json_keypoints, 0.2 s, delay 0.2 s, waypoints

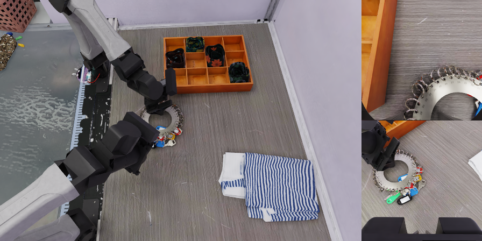R 192 -126 137, 43 46 -78, 73 -68 0, 11. L 244 117 14, 55 1 -83, 0 -100 -2, 57. Camera 291 -361 832, 3 45 -89, 100 -7 0
{"right": {"points": [140.5, -181.4, 230.7, 180.2, -115.9, 137.1, 202.9, -136.9, 137.1]}, "left": {"points": [177.7, 115.1, 113.9, 244.2, 78.2, 13.3, 244.3, 155.4, 14.8]}}

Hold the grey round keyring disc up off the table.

{"right": {"points": [140.4, -181.1, 230.7, 180.1, -115.2, 137.3, 203.5, -136.9, 137.4]}, "left": {"points": [172.5, 108.5, 116.2, 239.0, 71.5, 15.5, 238.6, 149.3, 16.7]}}
